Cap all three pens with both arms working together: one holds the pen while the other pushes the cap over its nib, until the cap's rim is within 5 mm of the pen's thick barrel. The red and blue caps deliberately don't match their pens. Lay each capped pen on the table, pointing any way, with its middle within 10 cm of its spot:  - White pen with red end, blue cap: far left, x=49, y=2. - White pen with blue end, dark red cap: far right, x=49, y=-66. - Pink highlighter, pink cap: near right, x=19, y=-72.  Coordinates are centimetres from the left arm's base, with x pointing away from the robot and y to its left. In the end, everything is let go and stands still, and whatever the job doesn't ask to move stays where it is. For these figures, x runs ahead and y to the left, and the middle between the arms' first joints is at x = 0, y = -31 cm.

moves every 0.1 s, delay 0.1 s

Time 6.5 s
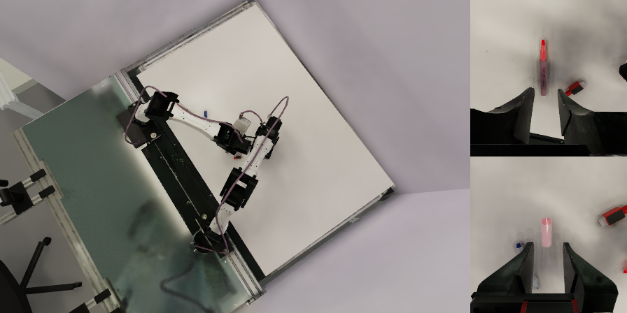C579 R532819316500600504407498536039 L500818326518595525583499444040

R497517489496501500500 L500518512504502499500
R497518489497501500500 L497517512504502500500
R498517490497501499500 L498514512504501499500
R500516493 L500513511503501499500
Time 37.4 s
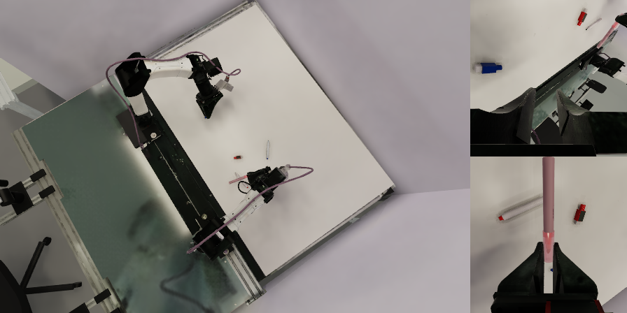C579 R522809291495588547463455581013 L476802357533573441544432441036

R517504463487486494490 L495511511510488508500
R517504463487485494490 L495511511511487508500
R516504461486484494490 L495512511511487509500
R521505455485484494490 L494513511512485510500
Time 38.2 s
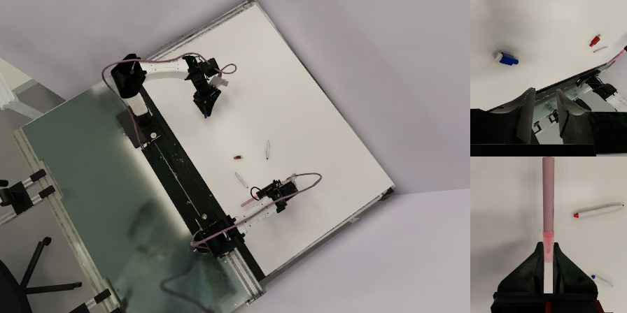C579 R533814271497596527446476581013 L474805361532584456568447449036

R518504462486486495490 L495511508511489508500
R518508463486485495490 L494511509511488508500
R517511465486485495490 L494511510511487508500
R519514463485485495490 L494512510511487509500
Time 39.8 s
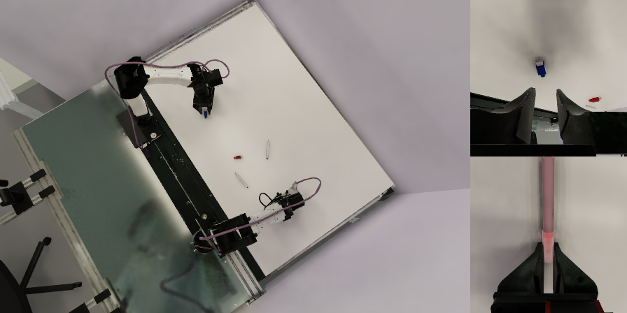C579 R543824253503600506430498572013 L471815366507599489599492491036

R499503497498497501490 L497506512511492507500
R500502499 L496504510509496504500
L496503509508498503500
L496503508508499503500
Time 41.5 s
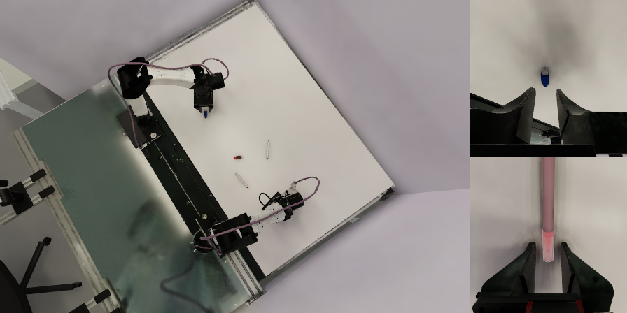C579 R543825252503600504428499569035 L470817369501600500600499499036

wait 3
R500491500
R500481500
R500465500
R500449500
R496448507502493499500
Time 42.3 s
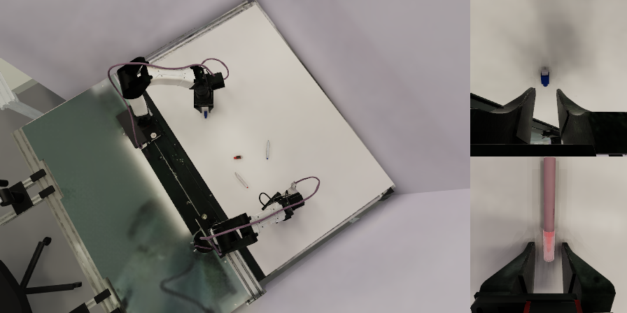C579 R543823251502600503428499569036 L470817369501600500600499499036

R488453513504485499500
R478467517505478501500
R473477521506475503500
R473482523507474503500
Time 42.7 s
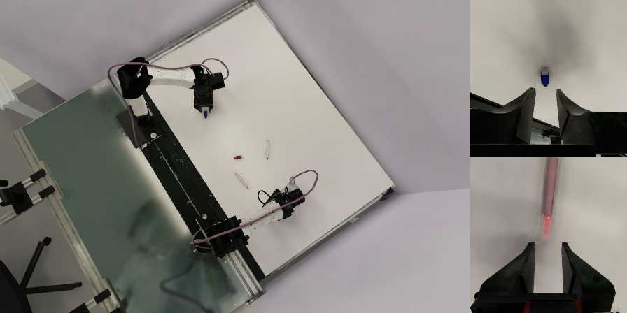C579 R542814254504600505420501560036 L470817369501600500600499499036

R472485524509474502500
R469487524509473503500
R468489524509473503500
R470490525509473503500
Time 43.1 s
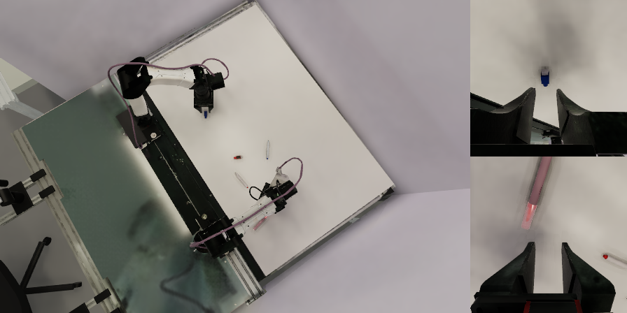C579 R537812261502600510407499537036 L470817369501600500600499499036

R470491524509473503500
R471491525510474503500
R472491525510474503500
R473492527511473503500
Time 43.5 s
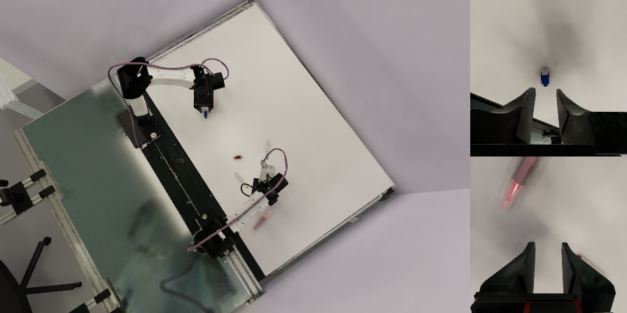C579 R530813267497599514401496511036 L470817369501600500600499499036

R473493527511473502500
R473493527511473502500
R473493527511473502500
R474493527511473503500
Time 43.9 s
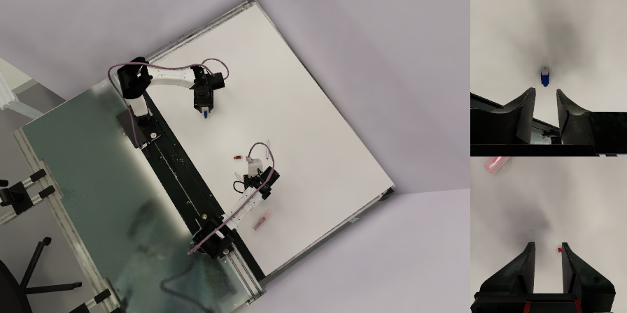C579 R525814273493598517401495487036 L470817369501600500600499499036

R474494527511473503500
R479493520509481503500
R479495518508483504500
R480496516508484504500
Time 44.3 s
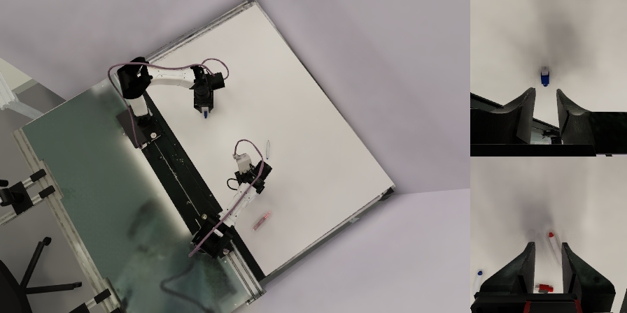C579 R519814281489597521408498461036 L470817369501600500600499499036

R479497516507484505500
R481496512506487505500
R483497511505489505500
R485498509505490505500
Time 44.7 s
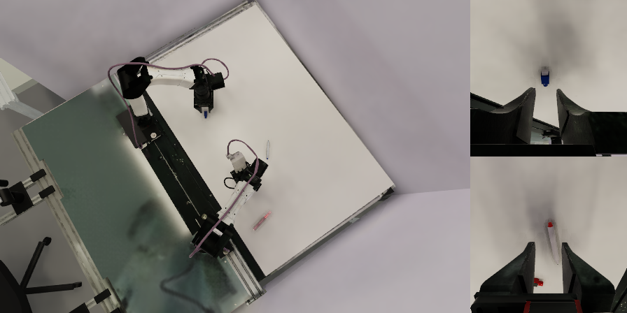C579 R516815284486596522414500449036 L470817369501600500600499499036

R484500509505490505500
R483501508505489505500
R483500508504490505500
R484499508504490505500
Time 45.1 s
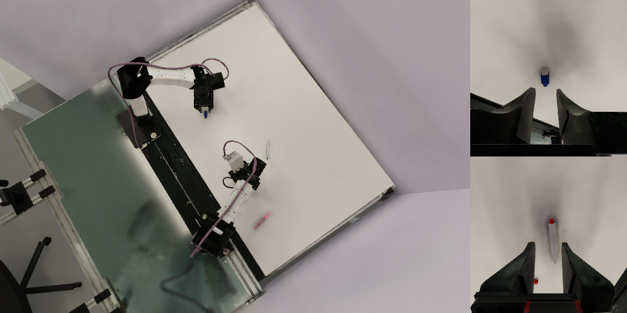C579 R515816286484596523419501441036 L470817369501600500600499499036

R486497507504493506500
R487496505503496506500
R488495503503498506500
R488494503503498506500
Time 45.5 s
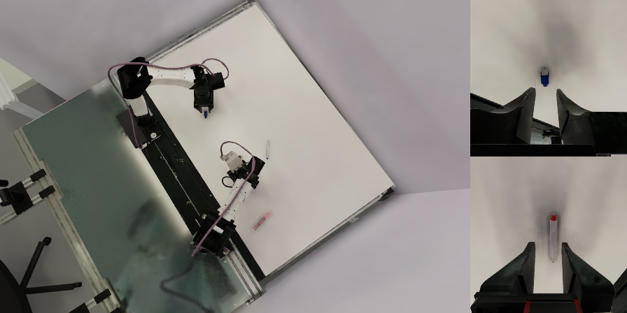C579 R514817287483596523423501437036 L470817369501600500600499499036

R489494502503499506500
R488494502502499506500
R490495501502499505500
R492495500501499504500
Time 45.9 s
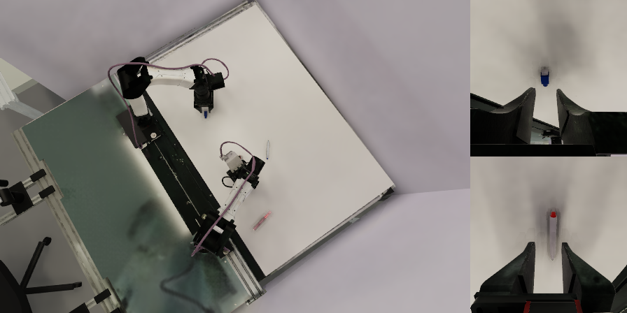C579 R513817288481595525423501436036 L470817369501600500600499499036

R495495499
R497496499
R499496500
R501496501
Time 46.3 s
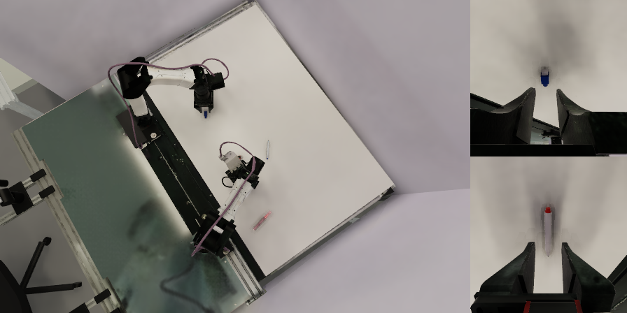C579 R511817288477594525424498436036 L470817369501600500600499499036

R502497502
R502498502
R503498502
R503499502
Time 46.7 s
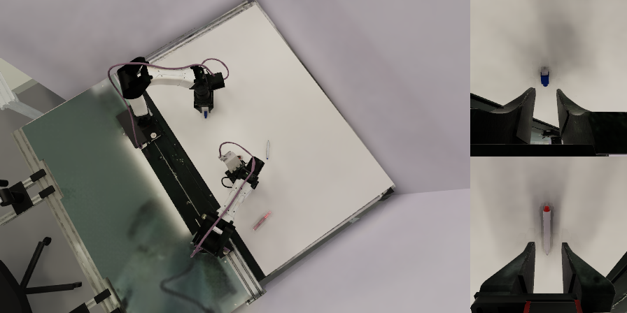C579 R511816288477594525424499435036 L470817369501600500600499499036

R503499502
R502499502
R502499502
R502499501
R502499501
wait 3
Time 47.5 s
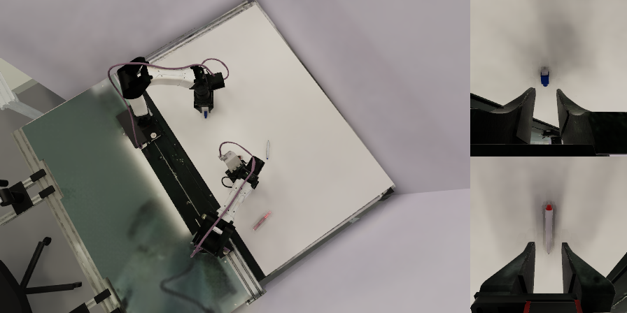C579 R511816288477594526424499435036 L470817369501600500600499499036

hold
R500509499 L500508500
R500516499 L500515500
R500521498 L499520499
R499521497 L498516499
R498524494 L499513500
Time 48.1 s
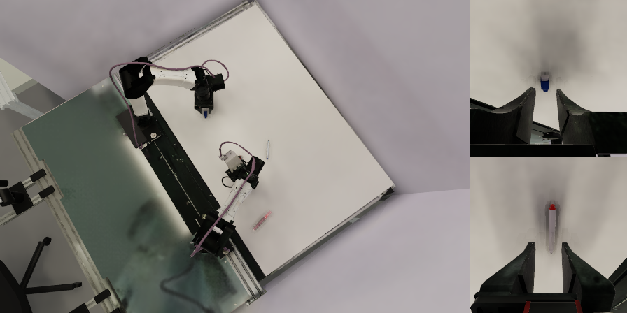C579 R512817289478594527424501435036 L470821369500600500600500499036

R497522493 L499510500
R497522493 L497511500
R497521493 L496511499
R497520494 L498510500
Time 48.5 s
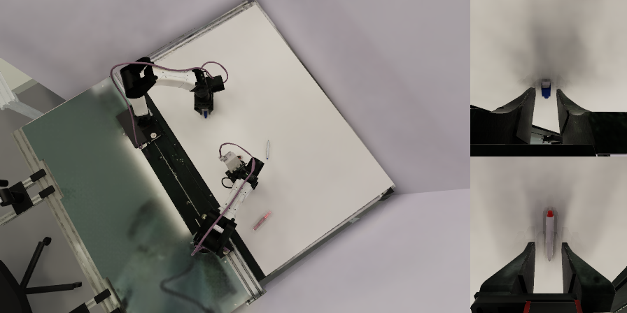C579 R511820288478594526424500435036 L469824368500600500600500499036

R498521495 L499510500
R497521494 L499511500
R498519494 L499509499
R497516494 L497508499
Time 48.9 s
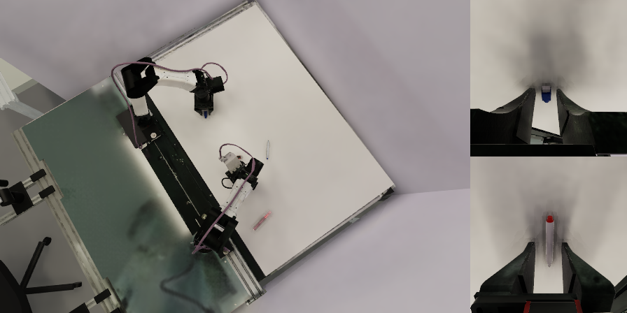C579 R511823288478594526424500435036 L470825368501600500600499499036

R498513495 L497508499
R497512494 L497508499
R497512493 L497508499
R496512493 L497508499
